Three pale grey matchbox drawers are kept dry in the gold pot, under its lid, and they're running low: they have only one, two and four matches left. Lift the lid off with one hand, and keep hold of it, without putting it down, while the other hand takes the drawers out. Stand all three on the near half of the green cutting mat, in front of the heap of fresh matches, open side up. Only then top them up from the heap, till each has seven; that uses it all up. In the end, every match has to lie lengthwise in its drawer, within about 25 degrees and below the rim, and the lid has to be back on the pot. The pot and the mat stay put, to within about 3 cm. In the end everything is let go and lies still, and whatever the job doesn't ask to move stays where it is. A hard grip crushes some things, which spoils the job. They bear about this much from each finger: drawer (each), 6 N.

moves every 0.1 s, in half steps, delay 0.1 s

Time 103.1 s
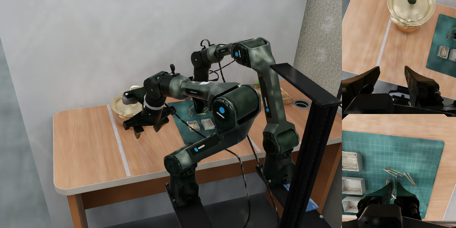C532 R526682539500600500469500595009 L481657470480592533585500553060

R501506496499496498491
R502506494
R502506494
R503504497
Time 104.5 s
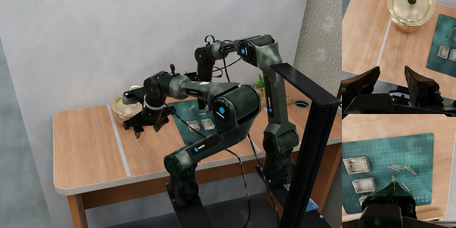C532 R529676535499600502491497600001 L481657470480592533585500553060

R519488493504552507500
R521488493504552507500
R521488492504552507500
R521488492505552506500
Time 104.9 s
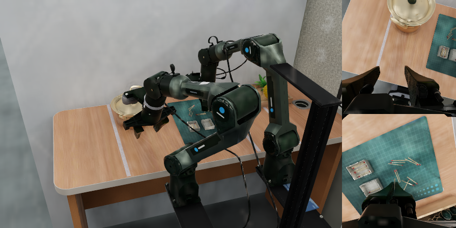C532 R532676532498600502518498598001 L481657470480592533585500553060

R521488492505552506500
R521488493507552506500
R521490493506552508500
R521490493506552508500
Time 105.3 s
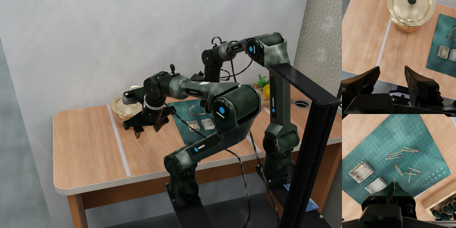C532 R536676529499600502544499590001 L481657470480592533585500553060

R521490492504552507500
R521488492504552507500
R521490492504552507500
R519490491504554507500
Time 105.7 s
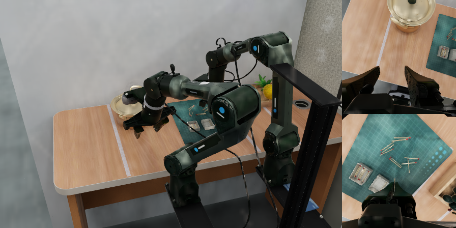C532 R540675526499600502566499575001 L481657470480592533585500553060

R519490491504554507500
R519490491504554507500
R519490491504552507500
R518490489504552507500
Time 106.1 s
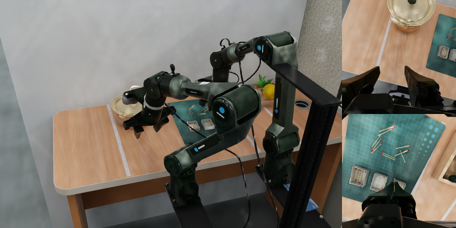C532 R543675523499600502584500555001 L481657470480592533585500553060

R515492492504552507500
R511494497504552507500
R509498498505538506500
R506502500503524505500
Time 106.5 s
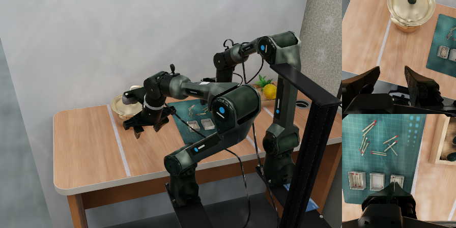C532 R546675521499600502595500531001 L481657470480592533585500553060

R505506497501514504500
R504506499501510502500
R505508497499510502500
R504508499499510502500
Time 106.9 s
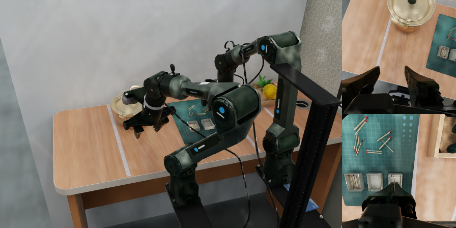C532 R547676519500600501597500526001 L481657470480592533585500553060

R502506501499508502500
R501504502501508502500
R501502502503506503500
R501500504503506503500
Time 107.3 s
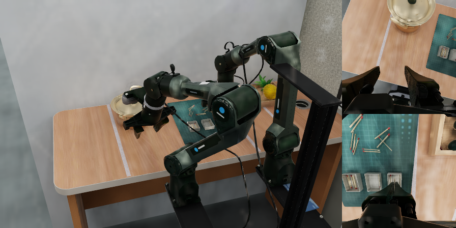C532 R548677519501600500597499524001 L481657470480592533585500553060

R499500504503506503500
R498498506503506503500
R499498504503504503500
hold
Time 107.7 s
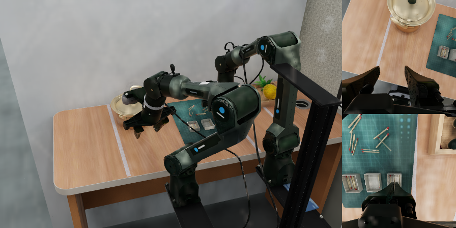C532 R548678519500600500597500523001 L481657470480592533585500553060

hold
R499496502
hold
hold
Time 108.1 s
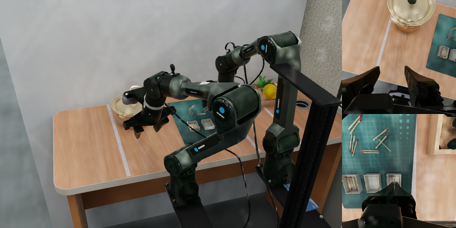C532 R548678519500600501598500522001 L481657470480592533585500553060

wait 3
R502510501496498499500
R506518502494494498500
R504518501494494498500
R502512501496494499500
R500508500
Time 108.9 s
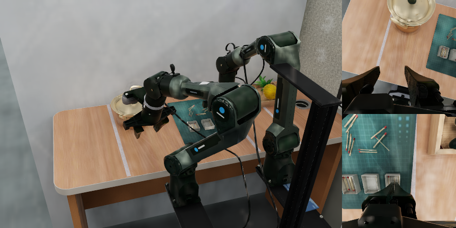C532 R549679519500600499597500523001 L481657470480592533585500553060

R499506502
R499506502499498498514
R500506500499498498507
hold
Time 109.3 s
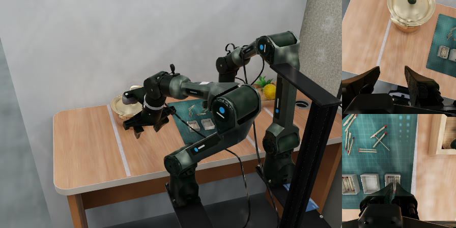C532 R549679519500600499597500523007 L481657470480592533585500553060

hold
hold
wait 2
R500478500
R500458500
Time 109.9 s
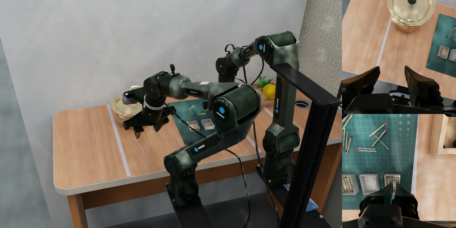C532 R549680519500600498597500523006 L481657470480592533585500553060

R491462510500514500500
R483476516499526502500
R474488526499540502500
R471496529499548504500
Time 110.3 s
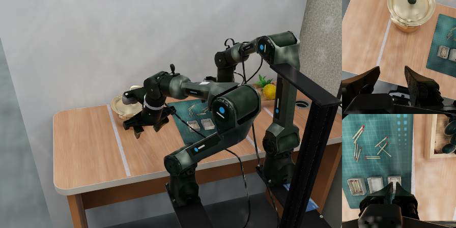C532 R547675523499600501599501516006 L481657470480592533585500553060

R468498530497552503506
R466498530499552504506
R466498530499552504500
R466498530499552504500
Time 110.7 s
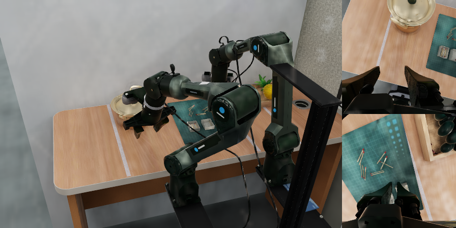C532 R542675529498600502599502489010 L481657470480592533585500553060

R466498530497552503500
R466498530497554503500
R466498530499554504500
R469498527499550504500
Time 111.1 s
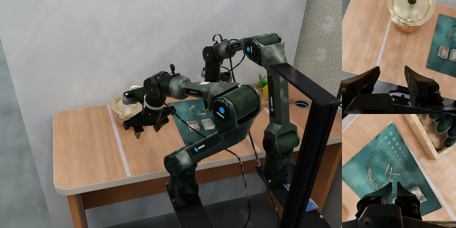C532 R536675536497600504592505461011 L481657470480592533585500553060

R478498517497536503500
R482498511497532503500
R485498510498532501500
R485498510498532501500
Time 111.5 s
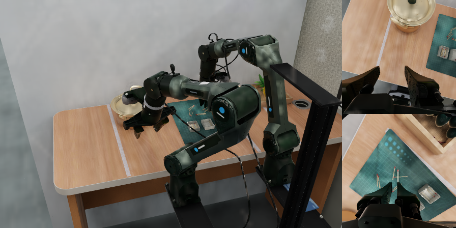C532 R532675540496600506582507443011 L481657470480592533585500553060

R488504505496524501500
R494508500494514498500
R497512497493510496500
R497514497493508496500
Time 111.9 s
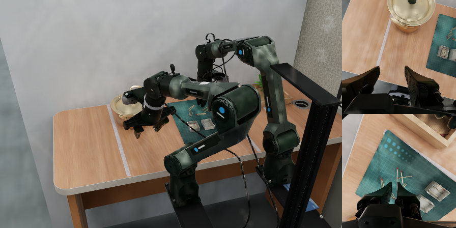C532 R530677542496600506574507433011 L481657470480592533585500553060

R497512495494506498500
R499506496496504499500
R502500494
R501498496
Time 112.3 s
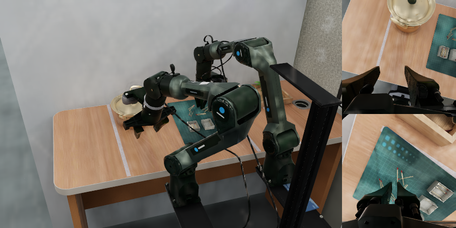C532 R529679543497600504573505432011 L481657470480592533585500553060

R501498496
R499498496
R499498496
R501498496
hold
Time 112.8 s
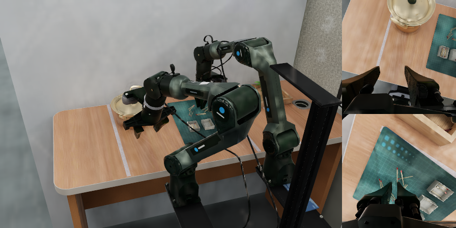C532 R530679542498600504572504431011 L481657470480592533585500553060

hold
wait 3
R502516494497498497500
R504534487491496495500
R503532488493496496500
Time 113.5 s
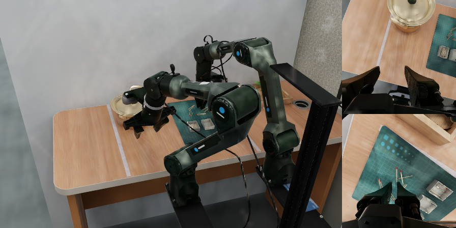C532 R530679542498600503572503431011 L481657470480592533585500553060

R503524490495496496500
R502512492
R502508494
R504508495499498498490
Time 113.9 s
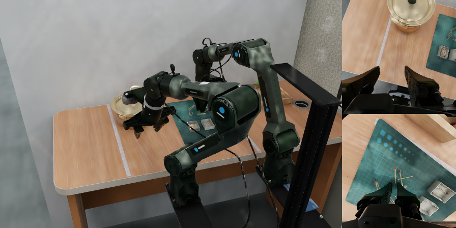C532 R530682541499600501572501431011 L481657470480592533585500553060

R504510495499498498490
R504508495
R504508495
R504508495
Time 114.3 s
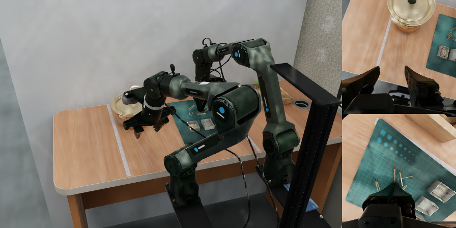C532 R529682541499600501573501431000 L481657470480592533585500553060

R500488500504498501500
R499470504507498504500
R502458501508496507500
R504448501512494508500
R510456495513482506500
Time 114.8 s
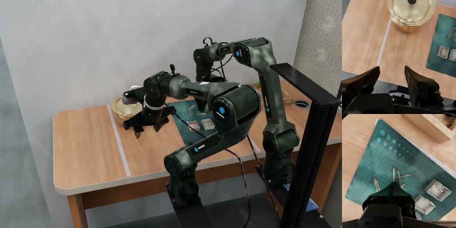C532 R530680540499600502574502433000 L481657470480592533585500553060

R514468487510470503500
R521480479508460502500
R526484474508456500500
R527484472508454500500
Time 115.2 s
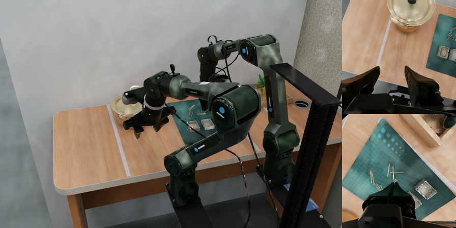C532 R533677534498600502585503447000 L481657470480592533585500553060

R527482472510454501500
R527482472510454501500
R527482472510454501500
R526484474508454500500
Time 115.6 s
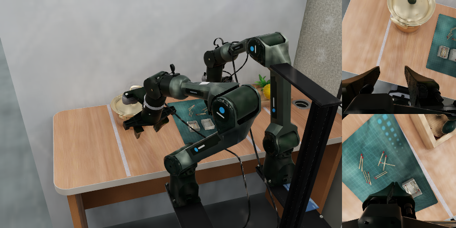C532 R539676526498600502596503471000 L481657470480592533585500553060

R528484475508454500500
R528484475510454501500
R528484475510456501500
R518484489510470503500
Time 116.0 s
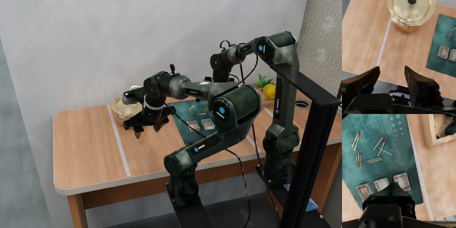C532 R543676519498600502600502498000 L481657470480592533585500553060

R516486494508472502500
R513486498508472502500
R511486499508476502500
R508492502506486502500
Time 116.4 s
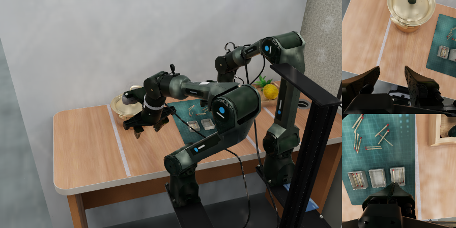C532 R547676514498600502599501517000 L481657470480592533585500553060

R507496506506494502500
R506500508504496501500
R507500506
R506502508502498501500
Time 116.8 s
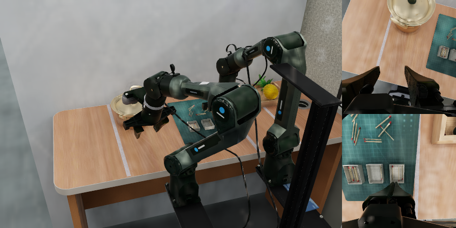C532 R548677512499600500597501523000 L481657470480592533585500553060

R504502507
R501498511
R501496511
R500494515
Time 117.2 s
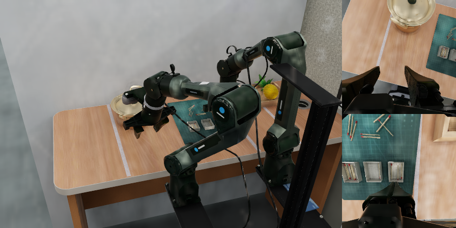C532 R549678511500600499597501524000 L481657470480592533585500553060

R500494515
R500494515
R497494516
R498494514
R497494510
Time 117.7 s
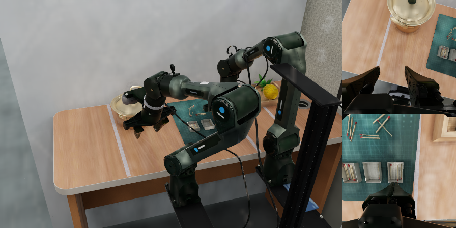C532 R549678512499600500597501523000 L481657470480592533585500553060

R497494510
R498494508
R498496506
R497496503
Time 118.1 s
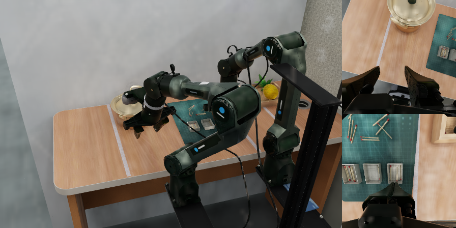C532 R549678513499600501597501523000 L481657470480592533585500553060

hold
hold
hold
hold
